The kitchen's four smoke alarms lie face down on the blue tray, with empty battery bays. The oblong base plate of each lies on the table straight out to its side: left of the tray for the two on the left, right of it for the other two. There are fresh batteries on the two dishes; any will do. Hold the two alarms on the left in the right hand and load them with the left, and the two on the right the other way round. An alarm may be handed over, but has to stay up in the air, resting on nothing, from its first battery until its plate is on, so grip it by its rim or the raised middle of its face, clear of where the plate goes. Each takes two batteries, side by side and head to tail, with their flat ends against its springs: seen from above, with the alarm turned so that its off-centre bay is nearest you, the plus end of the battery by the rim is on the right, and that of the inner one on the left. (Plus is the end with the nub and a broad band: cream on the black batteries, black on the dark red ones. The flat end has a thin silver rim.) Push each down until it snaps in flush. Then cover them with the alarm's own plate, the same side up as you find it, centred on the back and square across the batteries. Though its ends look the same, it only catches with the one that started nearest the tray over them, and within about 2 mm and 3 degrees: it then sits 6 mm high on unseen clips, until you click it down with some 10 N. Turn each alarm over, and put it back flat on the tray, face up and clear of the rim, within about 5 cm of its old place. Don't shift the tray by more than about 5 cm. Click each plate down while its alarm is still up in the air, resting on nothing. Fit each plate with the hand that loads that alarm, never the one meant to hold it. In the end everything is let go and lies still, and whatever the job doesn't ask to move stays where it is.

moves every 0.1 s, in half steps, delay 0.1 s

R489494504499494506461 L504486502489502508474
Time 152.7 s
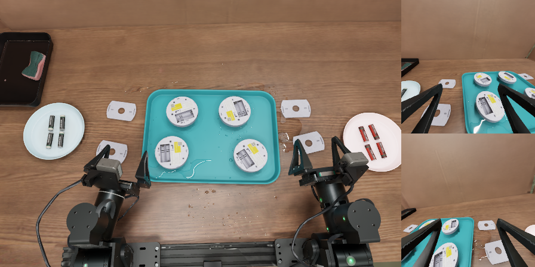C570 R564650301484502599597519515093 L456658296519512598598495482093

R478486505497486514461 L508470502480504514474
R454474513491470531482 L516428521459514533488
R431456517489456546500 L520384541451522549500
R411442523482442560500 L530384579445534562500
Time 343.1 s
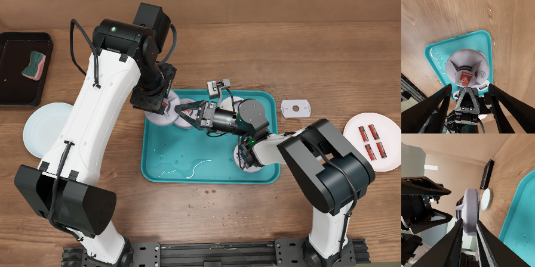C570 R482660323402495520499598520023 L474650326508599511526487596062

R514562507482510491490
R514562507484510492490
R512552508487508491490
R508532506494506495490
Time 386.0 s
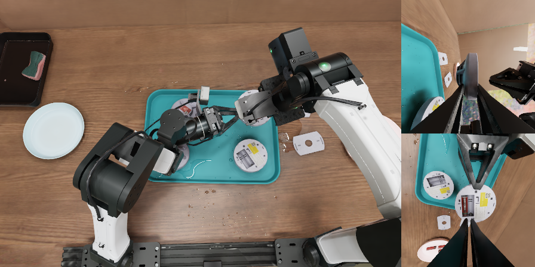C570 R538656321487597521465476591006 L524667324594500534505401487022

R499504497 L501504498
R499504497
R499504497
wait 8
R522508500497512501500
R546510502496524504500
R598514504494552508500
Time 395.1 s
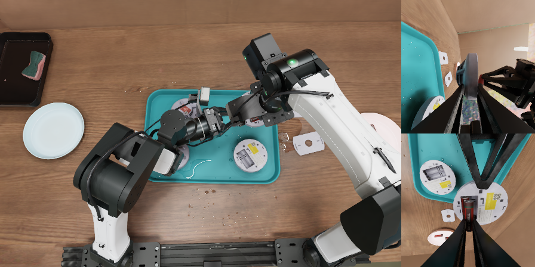C570 R538661322509598517467486593013 L524668324594501534505401487022

R497484510508498497490
R497484510508498497490
R497484510507498499490
R498488508
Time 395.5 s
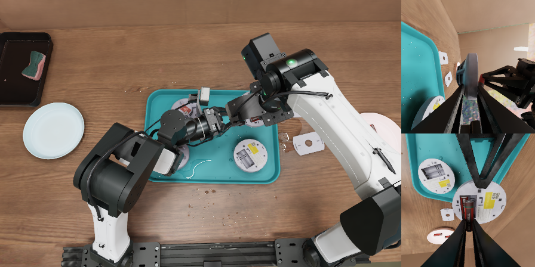C570 R538661322510598519466485593013 L524668324594501534505401487022

R498494504
R499496502
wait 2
R500502500498498499490
R499506502
R499512502496496498490
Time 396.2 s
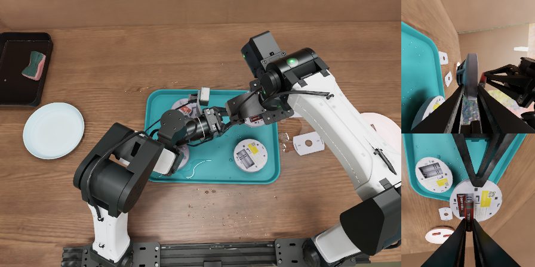C570 R538660323510597521466484593013 L524668324594501534505401487022

R499518502495498497490
R499522502493500496490
R499524502493502496490
R496518500
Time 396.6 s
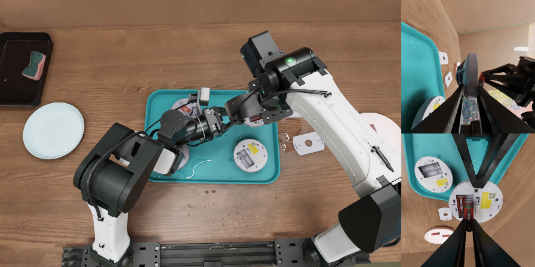C570 R538661323511597520464485592013 L524668324594501534505401487022

R492514498
R490514497
R490514497
R494516499
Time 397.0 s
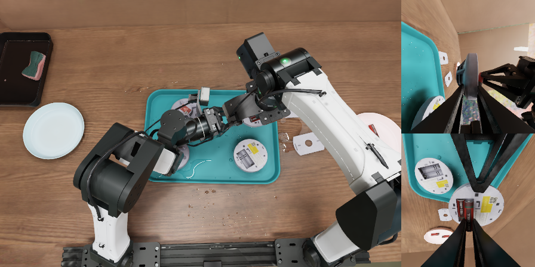C570 R537662323511598519463486592013 L524668324594501534505401487022

R497516501
R499516502
R500518500494504499490
R501518498494504499490
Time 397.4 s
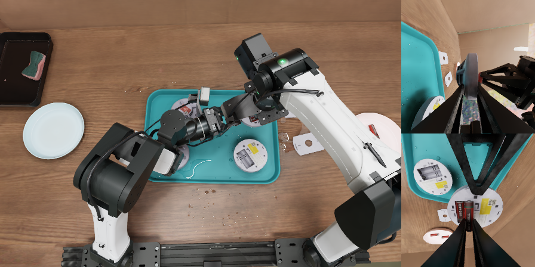C570 R536663324511597519463486592013 L524668324594501534506401487022

R499516497496504500490
R499514497
R499514497
R499514497
R499514497
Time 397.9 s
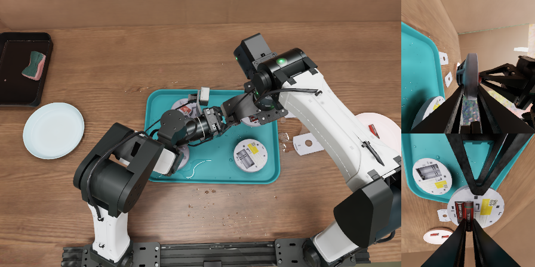C570 R536663324512597519463486592013 L524668324594501535506401488022

R500512496
R500508496
R500508496
R500508496
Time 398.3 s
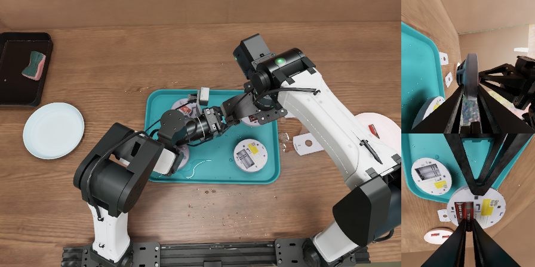C570 R536664324513597519464487592013 L524668324594501535506401488022

R500506496
R500506496
R500506496
R499504497
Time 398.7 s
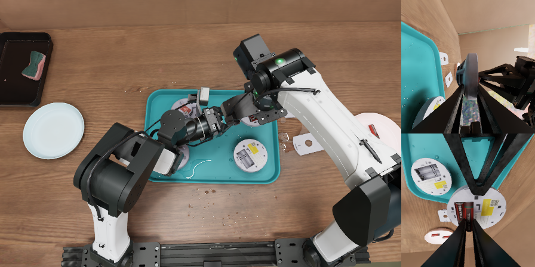C570 R536664324513597518465487593013 L524668324594501535506401488022

R499502497
hold
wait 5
R498498499500500500514
R500498500500500500511
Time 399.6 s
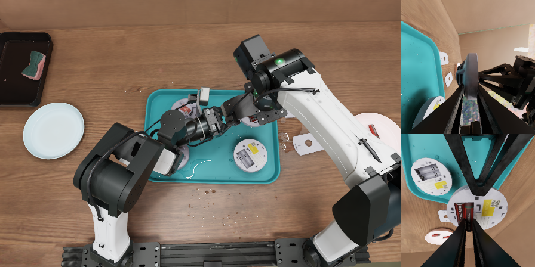C570 R537665324513598518465488593013 L524668324594501535506401488022

R500482500505500503508
R504466502513500502500
R513458502507496517500
R521452502499492533500
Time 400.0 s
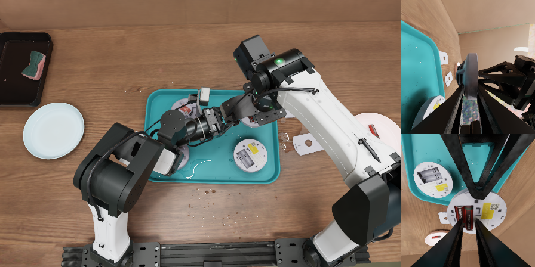C570 R535665323511598517465488593023 L524668324594501535506401488022

R520454501501492530500
R511462501505492518500
R501470498507492508500
R501472498508496502500
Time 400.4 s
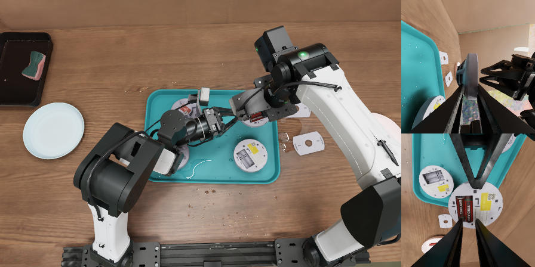C570 R538662324497599513466486593023 L524668324594501535506401488022

R506472501509498500500
R508472502510498498500
R507474504510498498500
R507482504508500497500
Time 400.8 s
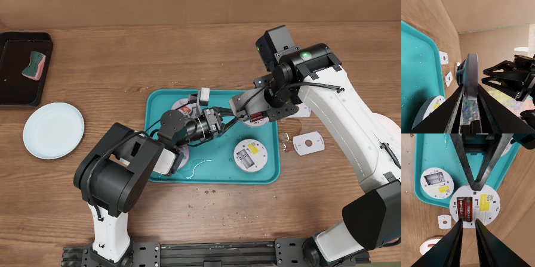C570 R537660323495599515464485592023 L524668324594501534506401488022

R507492504
R507496504
R505498503
R503500504
